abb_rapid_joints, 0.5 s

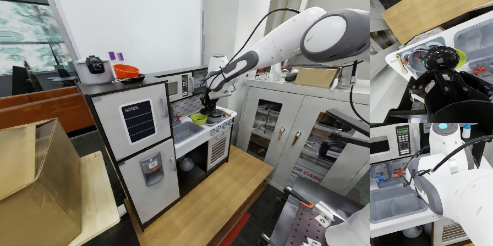R joints -28 38 15 -85 -19 138 17, 759 -226 122, 28 -14 -95, 40 92 -2, 29. Camera 204 456 479, 67 -56 -48, -66 -75 -5
MoveAbsJ [-27.8,37.9,14.9,-84.6,-18.7,138.3,16.5], vmax, fine, tool0;
g_MoveTo 29.3;

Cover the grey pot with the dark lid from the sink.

MoveAbsJ [-32.8,40.2,16.2,-81.4,-16.1,139.7,9.2], vmax, fine, tool0;
g_MoveTo 0.0;
